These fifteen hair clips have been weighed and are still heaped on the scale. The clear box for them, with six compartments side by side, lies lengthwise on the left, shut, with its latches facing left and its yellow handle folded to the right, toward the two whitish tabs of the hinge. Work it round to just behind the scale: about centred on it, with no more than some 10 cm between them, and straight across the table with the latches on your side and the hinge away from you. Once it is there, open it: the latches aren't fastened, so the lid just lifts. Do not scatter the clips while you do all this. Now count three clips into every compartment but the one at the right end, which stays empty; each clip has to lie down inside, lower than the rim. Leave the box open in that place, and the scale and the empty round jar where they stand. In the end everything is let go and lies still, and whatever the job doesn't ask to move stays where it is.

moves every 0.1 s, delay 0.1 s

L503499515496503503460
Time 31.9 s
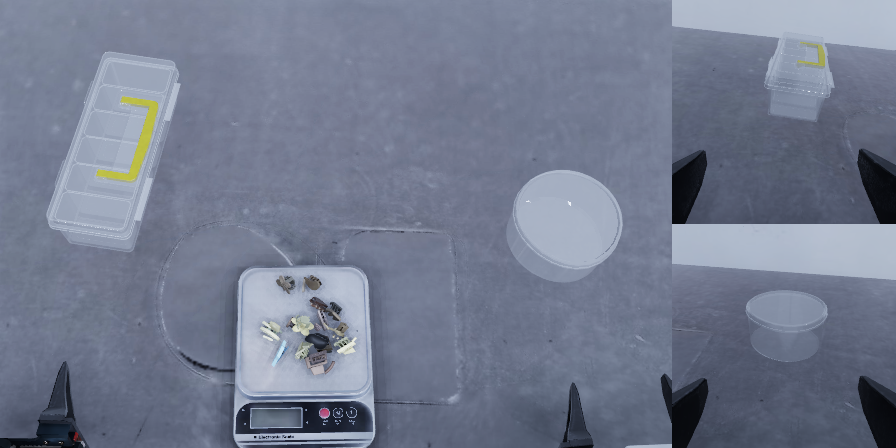C562 R577695307494525597600495507088 L429698311506524597599488497088

L506497529492505505460
L507488526498506504467
L507484528500506505486
L508491532495507506495
L509490538494508507500
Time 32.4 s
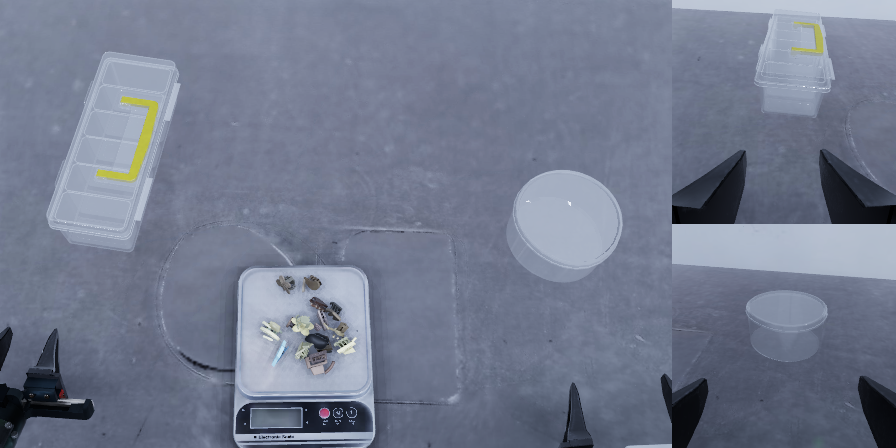C562 R577695307494525597600495507088 L431699322510538592599493493041

L507492525497506505500
L506495524496506506500
L508497530492507507500
L510496536491509507500
L508499522493506505500
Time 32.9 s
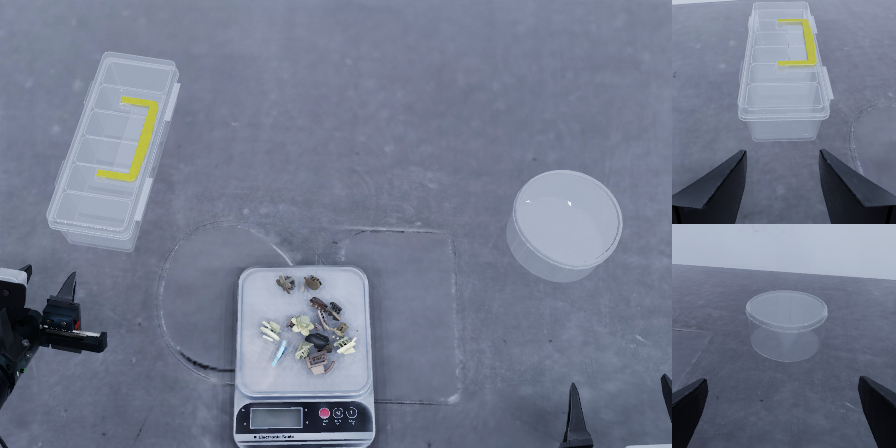C562 R577695307494525597600495507088 L435696339515550585598501482041

L508502521492506505500
L509502529491507506500
L510501535490508507500
L512502534489509507500
L512504533488509508500
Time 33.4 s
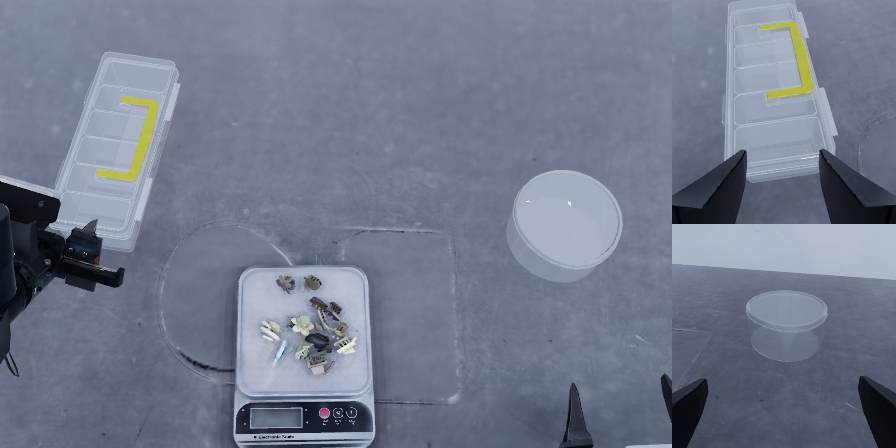C562 R577695307494525597600495507088 L438695354518562576596507472041

L512505530489509507500
L512507530489508507500
L512507529489508507500
L511507526489507507500
L506507515492505505500
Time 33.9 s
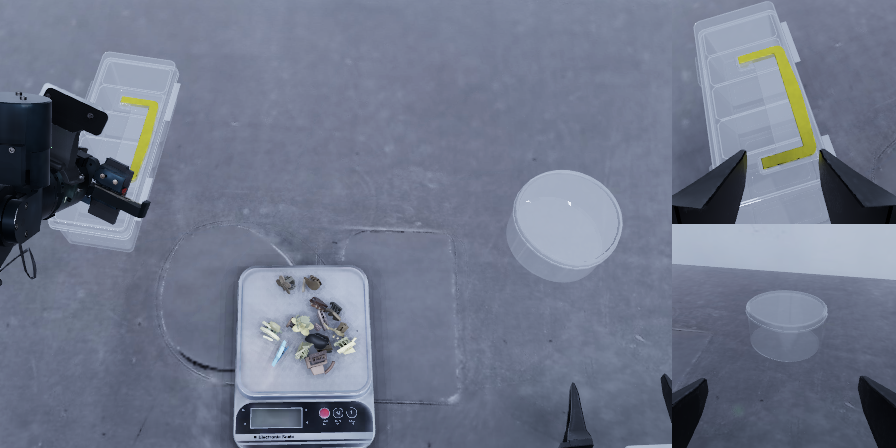C562 R577695307494525597600495507088 L443695371519575564591512459041

L505508511493504504500
L505507512493504504500
L506506512494504503500
L505507509495503503500
L504507507495503502500
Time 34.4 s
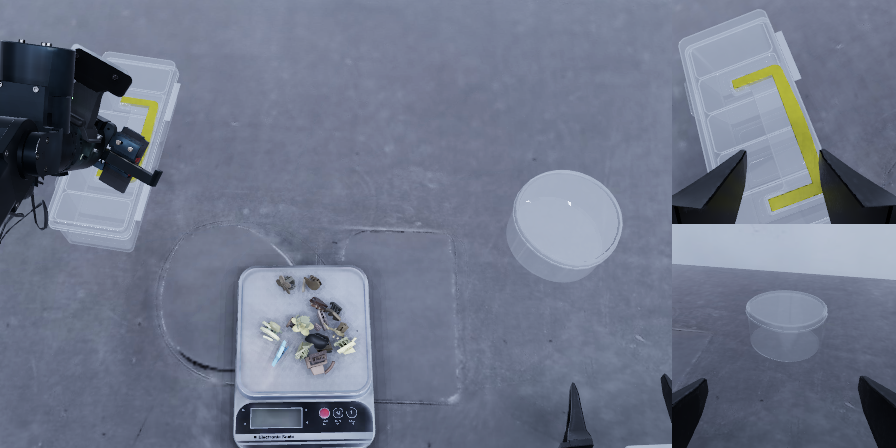C562 R577695307494525597600495507088 L445696377518580557588513454041

L504506506496503502500
L504506505496503502500
L505506506496503502500
L505506506496502502500
L503507503497502502500
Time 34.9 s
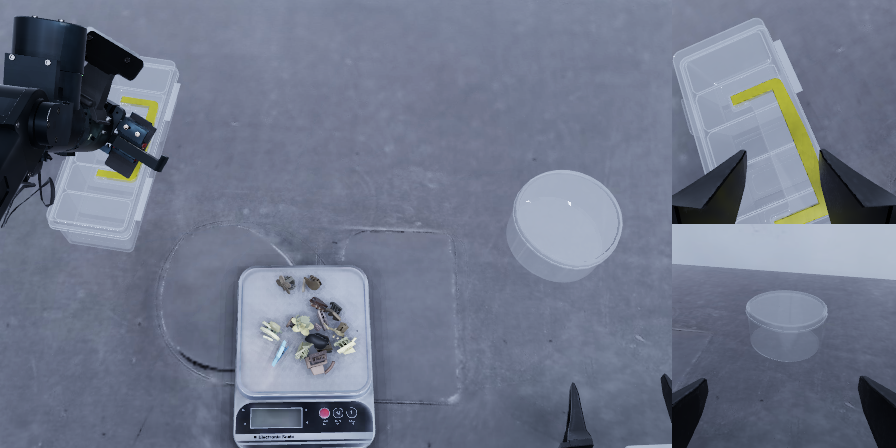C562 R577695307494525597600495507088 L447696381518583554586513451041

L502506501497501501500
L501506500
L501506499
L501506499
L501506499
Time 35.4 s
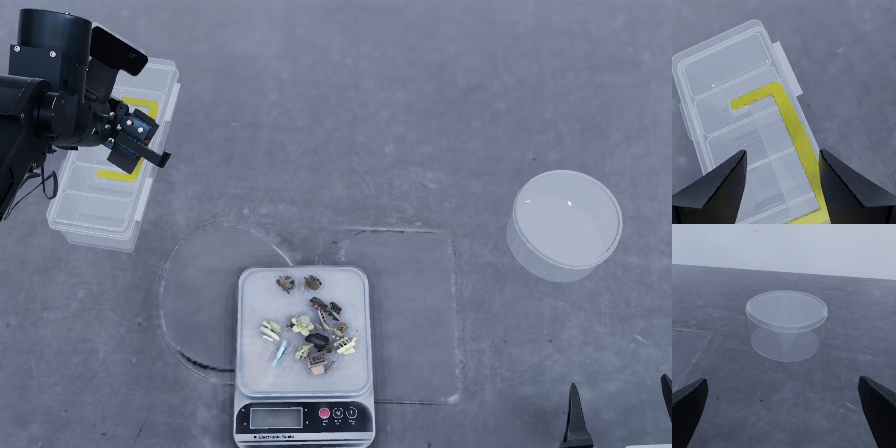C562 R577695307494525597600495507088 L447696381517583553586513450041

L501506499
L501506499
L501506499
L501504500
L501502500
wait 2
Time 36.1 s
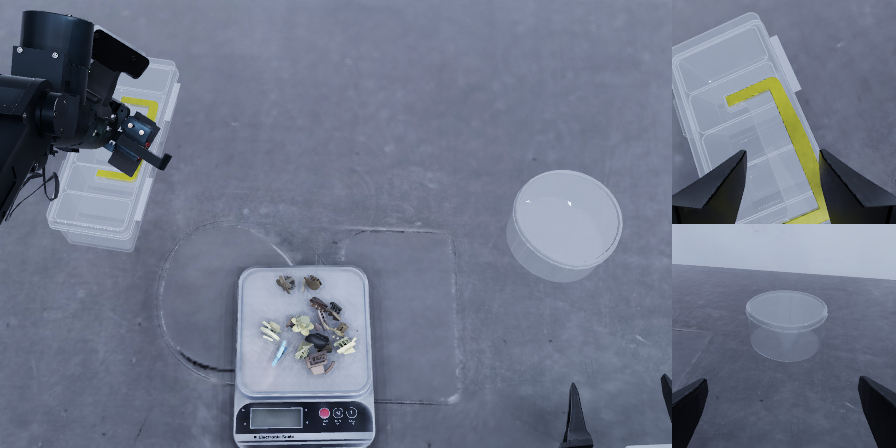C562 R577695307494525597600495507088 L447697381517584551586513450041

hold
L511503511502500500460
L521505522503499500460
L518505517502498500475
L517505518502497500495
L518504524503496500500
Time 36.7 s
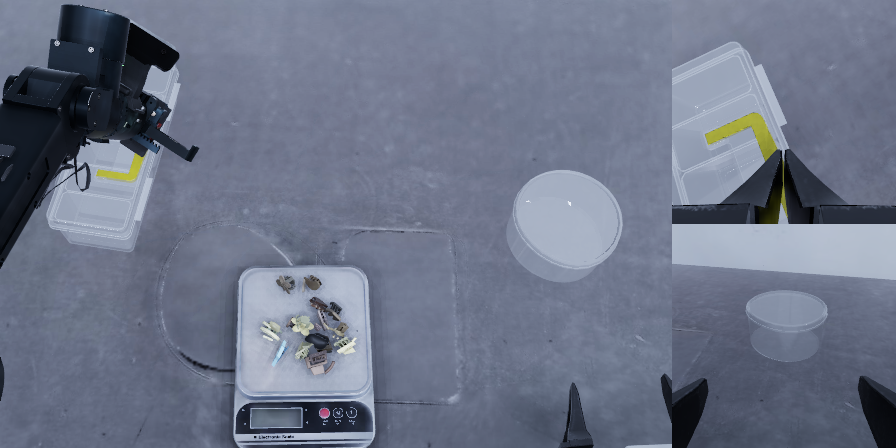C562 R577695307494525597600495507088 L454699388517583554586515451000

L519506523503497500500
L522508522502497500500
L522507525503496500500
L519508522502496500500
L512517521501497500500
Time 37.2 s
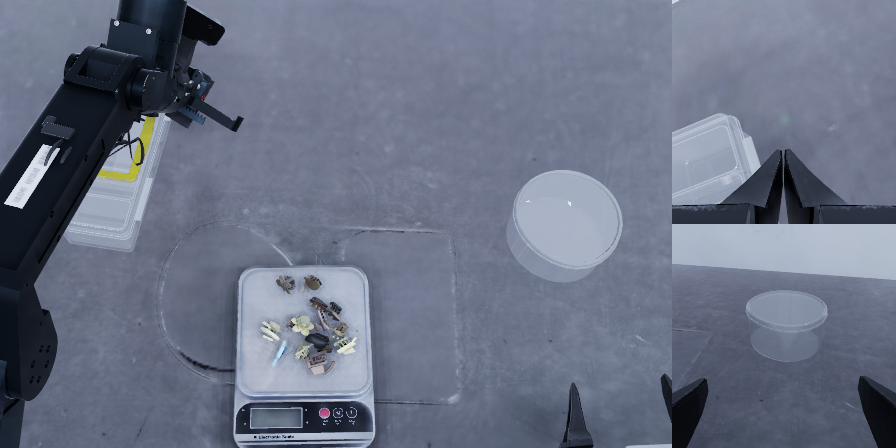C562 R577695307494525597600495507088 L465702400514580559587518455000

L505525523
L500520515
L490516509
L481510512
L473508514502495501500
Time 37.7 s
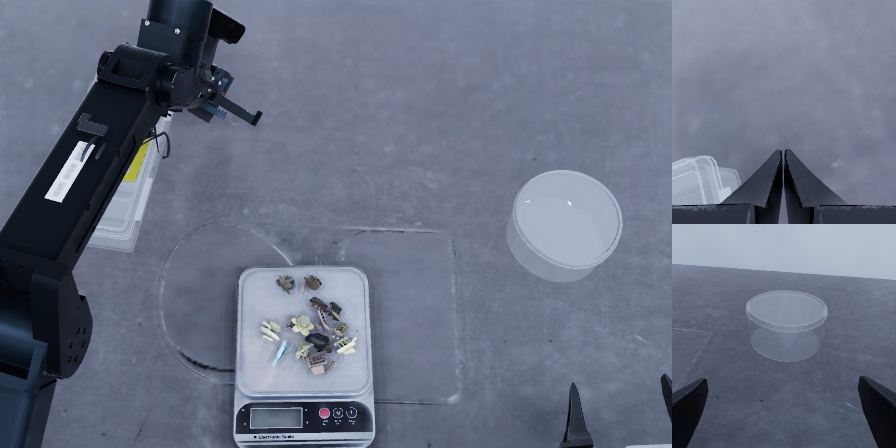C562 R577695307494525597600495507088 L466710406513580559588518456000

L465506513503492504500
L463500512504490505500
L462501510503490506500
L462500508502490506500
L461500506501489505500
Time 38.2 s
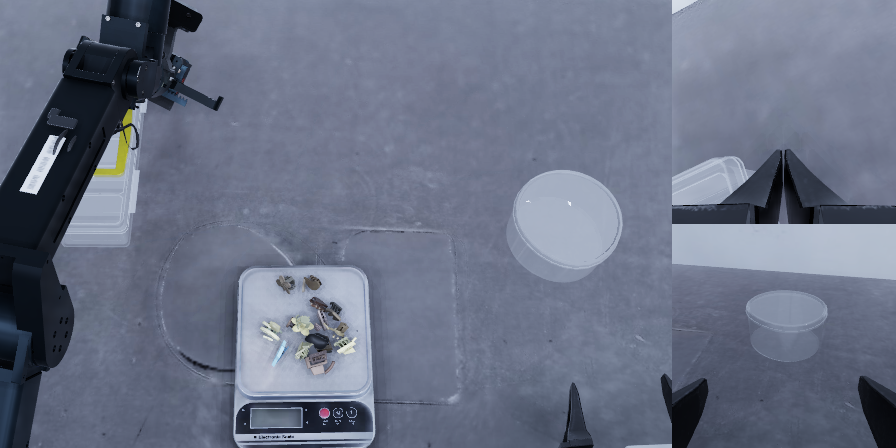C562 R577695307494525597600495507088 L450710411500577564591526468000

L460501503500489505500
L458503500499489505500
L459504497498489505500
L460504495498489505500
L461503492497489505500
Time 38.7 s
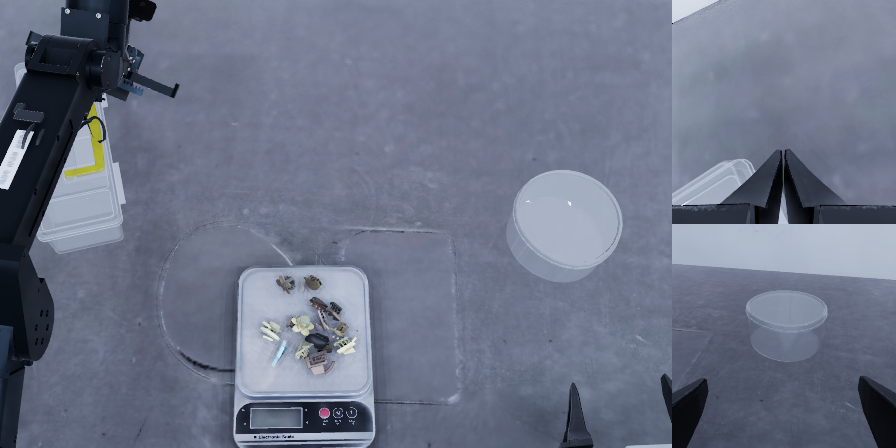C562 R577695307494525597600495507088 L434710412486577563592533480000

L461500490496489504500
L461497488496489503500
L462497487496489503500
L463498484496489502500
L464497483495489501500
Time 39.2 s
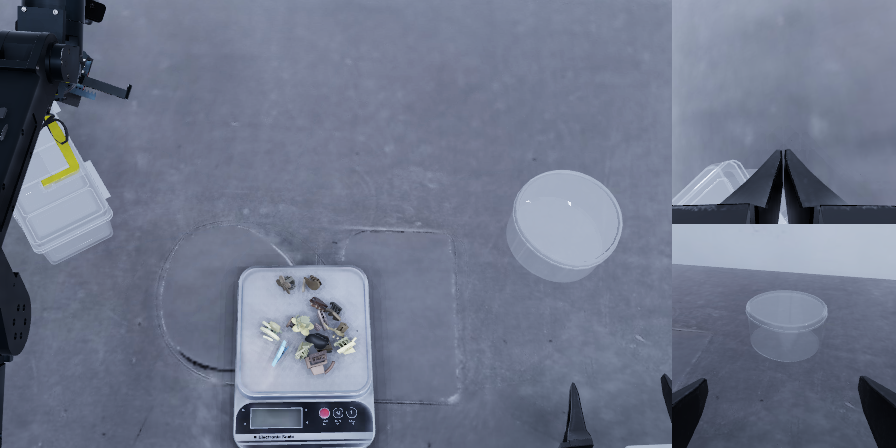C562 R577695307494525597600495507088 L416711407472579554592538493000

L465497481495489500500
L466499479494489500500
L468500476493489499500
L470498474493490498500
L471496473493490496500
